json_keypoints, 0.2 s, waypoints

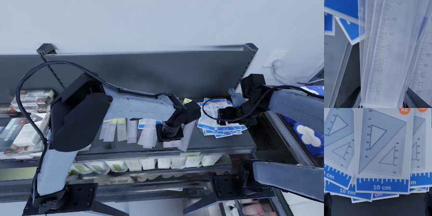R 237 -329 82, 32 0 -95, -1 -100 0, 94. L 203 -58 20, 18 3 -98, 8 -100 -2, 42. Camera -89 -1 573, 64 -6 -77, -6 -100 3
{"right": {"points": [199.0, -328.4, 196.0, 237.6, -271.7, 82.2, 236.8, -385.9, 82.3]}, "left": {"points": [181.3, -62.3, 138.0, 205.4, -89.4, 19.4, 200.5, -27.5, 20.6]}}

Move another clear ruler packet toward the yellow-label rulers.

{"right": {"points": [199.0, -328.5, 195.8, 237.6, -271.7, 82.0, 236.8, -386.1, 82.1]}, "left": {"points": [185.9, -62.6, 142.1, 211.3, -83.9, 24.1, 205.9, -34.2, 24.6]}}
